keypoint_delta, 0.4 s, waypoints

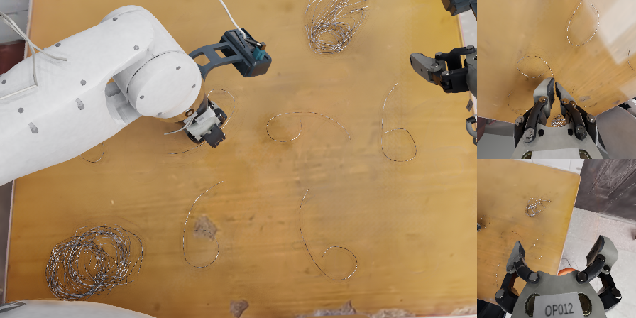R 135 677 383, -22 60 76, 96 -1 29, 126. L -189 812 348, 9 99 6, 61 -1 -79, 1. Camera 851, -18 92 35, 98 19 0

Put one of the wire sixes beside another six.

L487490482492500488515500488
